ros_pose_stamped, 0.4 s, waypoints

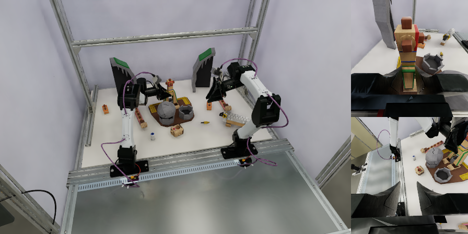R 169 -149 280, 4 95 -31, 95 -13 -29, 46. L 451 23 130, 17 -99 -2, -99 -17 2, 31. Camera -687 178 999, 72 -13 -69, -18 -98 0
right_pose: {position: {x: 0.1686, y: -0.1485, z: 0.2804}, orientation: {x: -0.663, y: -0.462, z: -0.358, w: 0.468}}
right_gripper: {position: 0.0457}
left_pose: {position: {x: 0.4514, y: 0.0225, z: 0.1300}, orientation: {x: 0.550, y: -0.456, z: 0.530, w: 0.457}}
left_gripper: {position: 0.0311}

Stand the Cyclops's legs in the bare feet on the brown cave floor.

right_pose: {position: {x: 0.1687, y: -0.1485, z: 0.2807}, orientation: {x: -0.663, y: -0.462, z: -0.358, w: 0.468}}
right_gripper: {position: 0.0466}
left_pose: {position: {x: 0.4513, y: 0.0226, z: 0.1202}, orientation: {x: 0.544, y: -0.460, z: 0.536, w: 0.454}}
left_gripper: {position: 0.0000}
